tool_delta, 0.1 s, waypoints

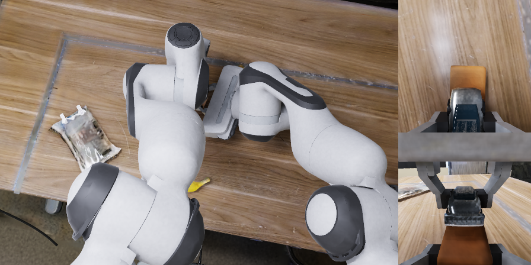R 8 1244 489, -85 42 31, 34 1 94, 39. L -30 1205 503, 1 100 0, 35 0 94, 27. Camera 1285, 0 95 30, 100 0 0

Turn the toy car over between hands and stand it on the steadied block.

R495499500499499501461 L500502500500501500474
